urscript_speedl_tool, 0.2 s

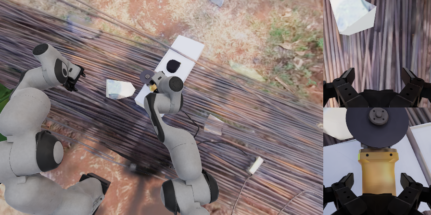R -21 1078 411, -26 92 28, 72 0 69, 85. L -472 1007 424, 9 100 -5, -38 -1 -92, 85. Camera 1292, 0 96 26, 100 0 0

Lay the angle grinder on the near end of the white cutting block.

speedl(in_tool([-0.008, -0.001, -0.170, 0.00, 0.00, 0.00]), a=5) # right
rq_move(0) # right
speedl(in_tool([0.000, 0.000, 0.000, 0.00, 0.00, 0.00]), a=5) # left
rq_move(1) # left
